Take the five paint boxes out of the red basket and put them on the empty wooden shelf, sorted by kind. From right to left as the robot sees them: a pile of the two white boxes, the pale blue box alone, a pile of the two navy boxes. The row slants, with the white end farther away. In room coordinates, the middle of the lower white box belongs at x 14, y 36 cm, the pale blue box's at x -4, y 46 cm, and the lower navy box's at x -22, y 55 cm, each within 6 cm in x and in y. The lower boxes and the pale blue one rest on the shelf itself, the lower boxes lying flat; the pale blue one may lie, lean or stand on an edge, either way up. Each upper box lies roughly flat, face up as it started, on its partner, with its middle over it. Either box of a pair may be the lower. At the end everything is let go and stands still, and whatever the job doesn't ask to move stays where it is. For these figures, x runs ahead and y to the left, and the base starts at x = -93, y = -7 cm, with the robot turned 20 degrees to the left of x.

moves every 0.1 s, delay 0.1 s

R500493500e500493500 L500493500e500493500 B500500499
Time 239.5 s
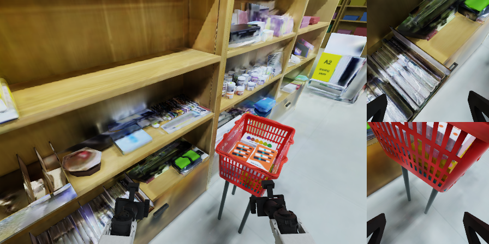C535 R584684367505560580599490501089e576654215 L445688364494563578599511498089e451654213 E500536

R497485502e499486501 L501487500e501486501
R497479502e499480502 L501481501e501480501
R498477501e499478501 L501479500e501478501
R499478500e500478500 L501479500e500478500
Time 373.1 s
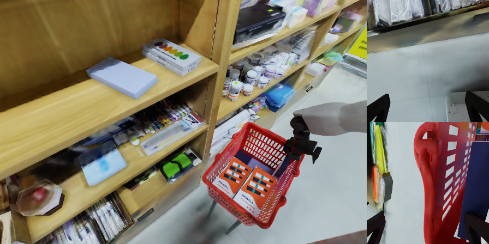C550 R638691352531589466432546557090e658563308 L425733242467587537586512549082e501642141 E466550

R491506499501501503500
R488506501502500504500
R488506502502500504500
R488506502502500504500
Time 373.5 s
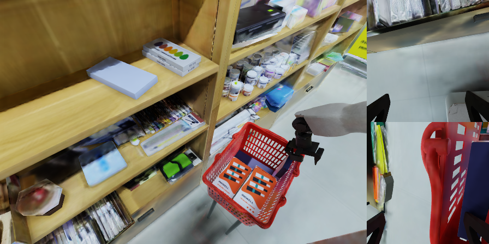C550 R639692351531589466432546557090e658562307 L425733242467587537586512549082e501642141 E466550

R500500500500500500500
hold
hold
R495502502
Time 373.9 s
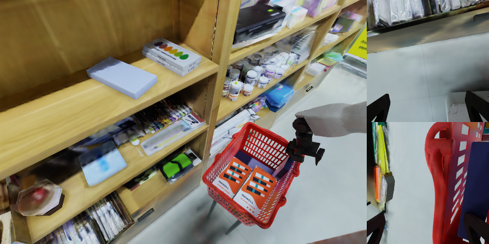C550 R640691351532588465433547557090e658562307 L425733242467587537586512549082e501642141 E466550

R495502502
R496502502
R496502502
R497502502
R497501502
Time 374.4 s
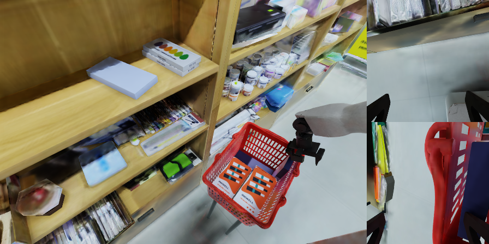C550 R640691351532588465432547557090e658562307 L425733242467587537586512549082e501642141 E466550

R498501501
hold
R499497499500501502500
R498493498500501503500
R491492504501501503492
R486491509502500503492
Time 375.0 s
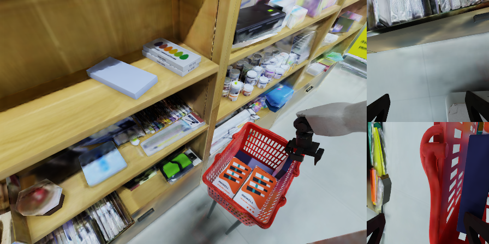C550 R639690351528590466432544558086e659561307 L425733242467587537586512549082e501642141 E466550

R478502511504500505484
R472511514506500507484
R481509508503500504484
R492505500500500501485
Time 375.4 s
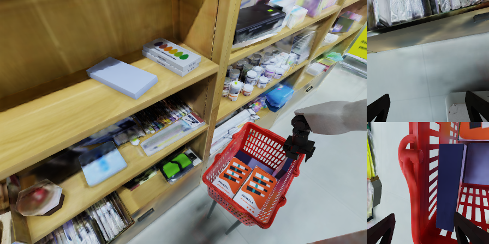C550 R630692355521593471428535560063e658561308 L425733242467587537586512549082e501642141 E466550

R500501500500500499490
hold
hold
hold
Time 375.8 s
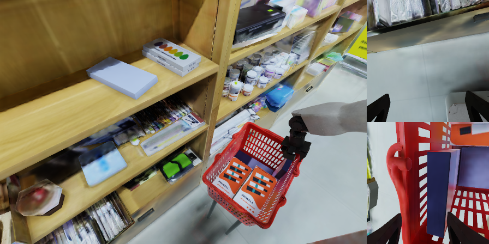C550 R629693354521593471428535560052e658563308 L425733242467587537586512549082e501642141 E466550

R495501506499500498500
R488503512498500498500
R489510509
R492516499
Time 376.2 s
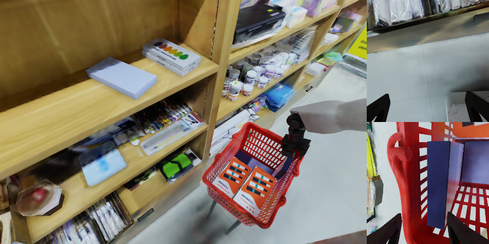C550 R628692359523592470430537561052e657566309 L425733242467587537586512549082e501642141 E466550

R499517496
R501517497
R499518498
R497519497
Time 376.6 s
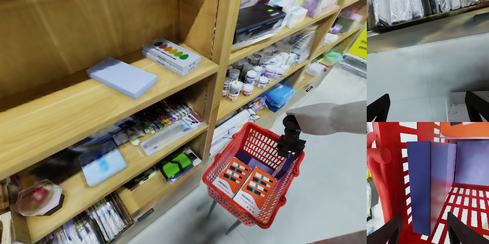C550 R627697359523593470430537561052e655570309 L425733242467587537586512549082e501642141 E466550

R493514501
R487509506500499502500
R485509508502499503492
R487511508503500504492
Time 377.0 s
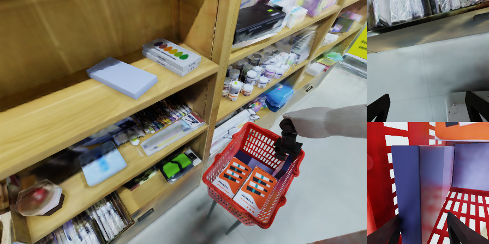C550 R625702359523593470429537560049e653575310 L425733242467587537586512549082e501642141 E466550

R485512510503500505486
R484511512503500504490
R486508509502500503484
R489505505500500502484
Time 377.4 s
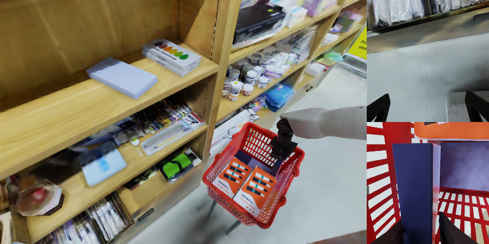C550 R621705363518595474428531562028e652578310 L425733242467587537586512549082e501642141 E466550

R495503502500500501484
R498502500500500500485
R499502499500500500486
R500502499500500500492
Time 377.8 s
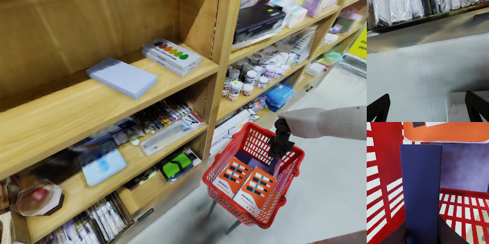C550 R620706364517595474427530562023e651579310 L425733242467587537586512549082e501642141 E466550

R500501499500500500492
R500501499499500500492
R500502499
R500502499
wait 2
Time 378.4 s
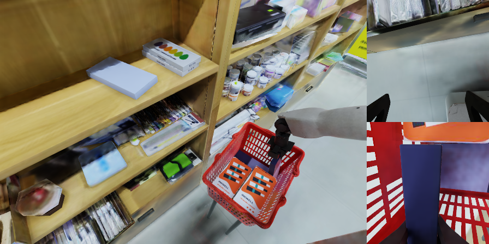C550 R619706364517595474427530562023e651578310 L425733242467587537586512549082e501642141 E466550

hold
R499493502
R499485504
R500464507502500501490
R502465509503500502490
R504453513504500503490
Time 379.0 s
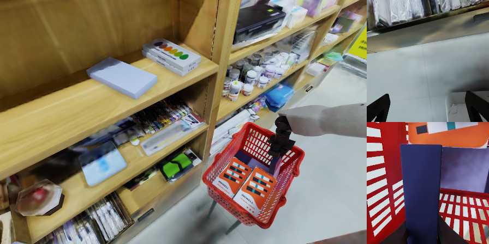C550 R618697364515595474427528562023e653573310 L425733242467587537586512549082e501642141 E466550

R503467509503500502490
R501461505504500504490
R501459506505500505490
R501449503505500506490
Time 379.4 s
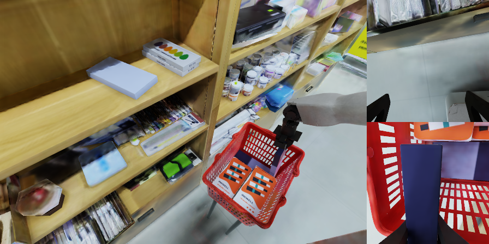C550 R617683366510597479425521563023e658559308 L425733242467587537586512549082e501642141 E466550

R505450505506500504490
R505449507507500505490
R502447505507500507490
R501445503507500508490
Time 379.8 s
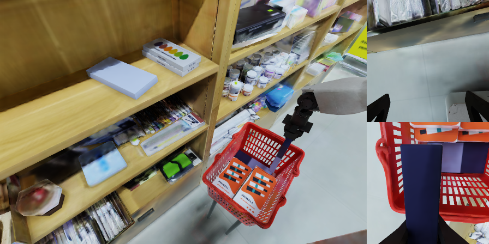C550 R618664367502599486424510564023e661541304 L425733242467587537586512549082e501642141 E466550

R503445503507500507490
R475446496496504511490e499465491
R446448488484509516490e497487501
R428453484480510519490
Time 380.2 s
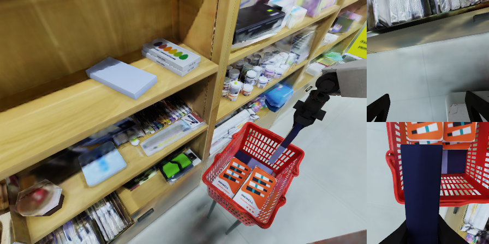C550 R608641366485597482429502570023e663528300 L425733243467587537586512549082e501642141 E466550

R429459480479509518490
R430459480479510517490
R427456484481512517490
R426453485482513517490
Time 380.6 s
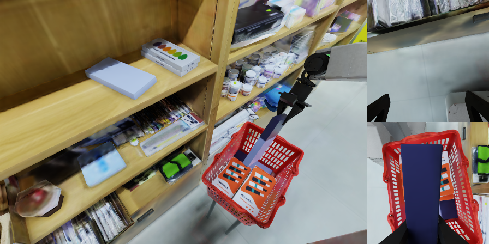C550 R580625357458580458440510579023e661532303 L425733242467587537586512549082e501642141 E466550

R429454481481512517490
R429456479480513516490
R428455479480513516490
R427454480481514515490
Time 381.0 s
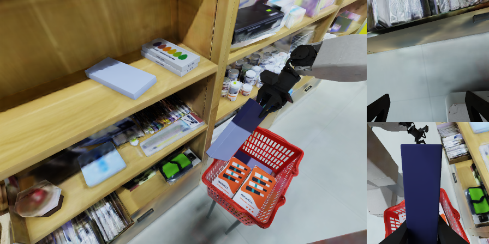C550 R552607349434555449454523586023e660539306 L425733242467587537586512549082e501642141 E466550

R428453479480515515490
R428453477480516514490
R428454476480516514490
R428455476479516513490
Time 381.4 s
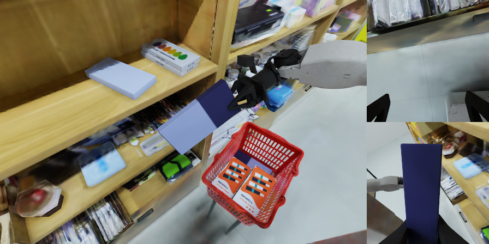C550 R522589342414528458471541587023e658548309 L425733242467587537586512549082e501642141 E466550

R427456476479515513490
R431462477481515511490
R454474482487509508490
R462477485489508507490
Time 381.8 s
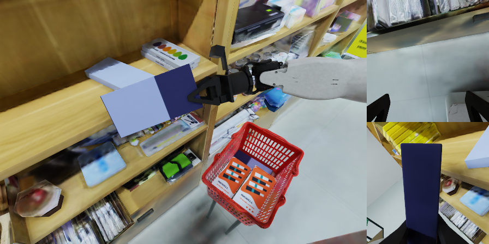C550 R497577333404507472482559578023e652561315 L425733242467587537586512549082e501642141 E466550

R466480492490509506490
R446475490485515507490e463563517
R427474484478520506490e436589523
R409479487469527503490e405610526
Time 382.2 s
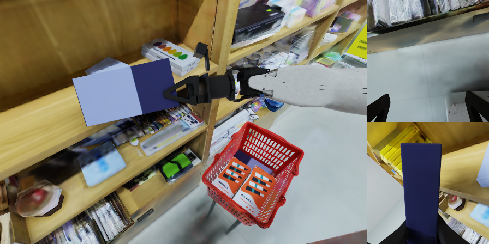C550 R483571333401501488492568573023e644574320 L425733242467587537586512549082e501642141 E466550

R393485488461532501490e369624525
R380492490452534498490e339630520
R367496492443537495490e308633511
R363506493438535493490e297630500
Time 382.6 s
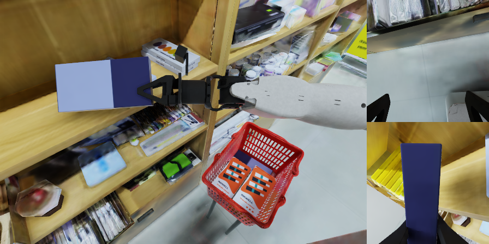C550 R469570335400498505502578562023e630591323 L425733242467587537586512549082e501642141 E466550

R359518493432533492490e287626487
R364523490431530491490e290617479
R368527487431527491490e294608471
R375530483436522491490e307598466
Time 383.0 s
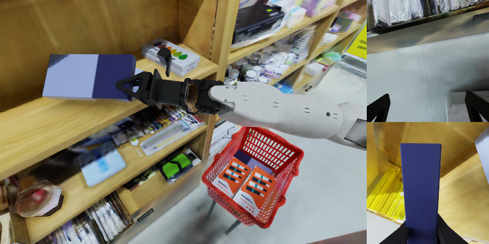C550 R457571340402499521509588546023e613605325 L425733242467587537586512549082e501642141 E466550

R382533479442518492490e321588461
R394535476448515492490e340579458
R405536474454511493490e358571456
R418535472460509494490e377562455
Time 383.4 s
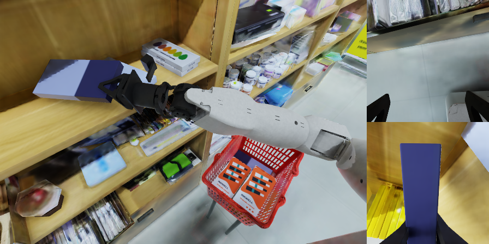C550 R444576341405507531515596525022e595617322 L425733242467587537586512549082e501642141 E466550

R431534473466506495490e397554455
R443531474472504495514e415544459
R455526477478503495507e432535465
R466519482483502494515e447522476
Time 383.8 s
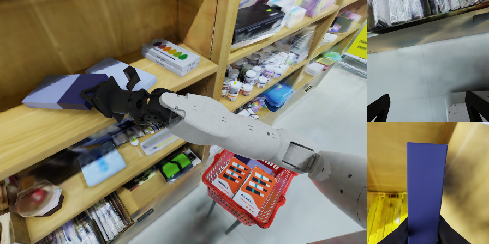C550 R432581338407517533519598505031e577626316 L425733242467587537586512549082e501642141 E466550

R477514488488501492509e462510488
R488507494494500493513
R497504501498501494508
R500499504500501497505
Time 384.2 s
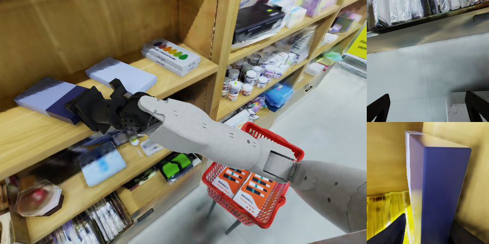C550 R426587334410531531530595493046e566630312 L425733242467587537586512549082e501642141 E466550

R500499502
hold
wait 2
R503501500499500495500
R505502499498500490500
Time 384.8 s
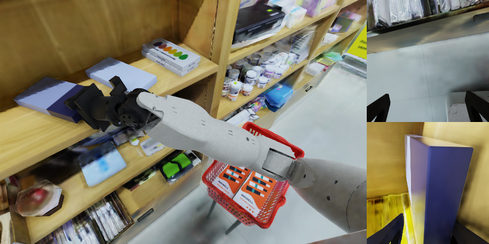C550 R426587335411533531533594492047e565628314 L425733242467587537586512549082e501642141 E466550

R514499497499500493500
R521497496
R531500492e533496507
R538504492e541496506
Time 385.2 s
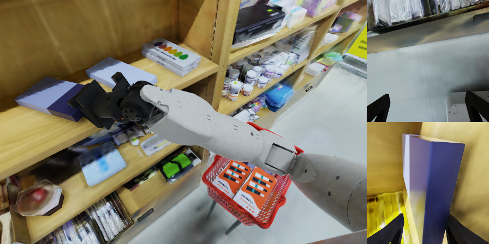C550 R432585332413539530538592492047e570626317 L425733242467587537586512549082e501642141 E466550

R549500492
R555498490
R551525478514497493508
R546551471529493487508
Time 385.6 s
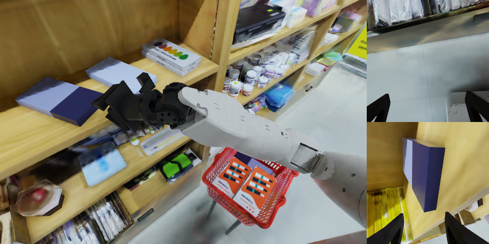C550 R452582329413536534537593498050e588623318 L425733242467587537586512549082e501642141 E466550

R544567471535489483510e581471502
R548569477539488482506e582463501
R554573487543484481508e588453500
R560578493546480479506e591446495
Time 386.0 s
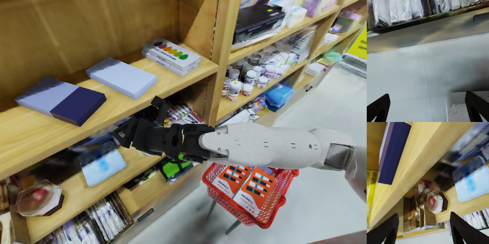C550 R462601320415537537549580534061e609616317 L425733242467587537586512549082e501642141 E466550

R571588503548474478509e600431492
R574591509545472478507e596426489
R570583510539473479500e583431489
R574582518536472480507e578426488
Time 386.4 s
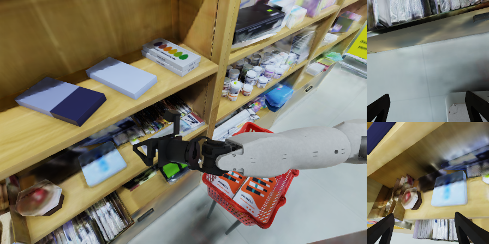C550 R473614322412533535548557566070e627604316 L425733242467587537586512549082e501642141 E466550

R572575518530473482506e567430488
R580579525529470481500e562426487
R570567523523475484500e548439489
R582570532522472483506e544436489
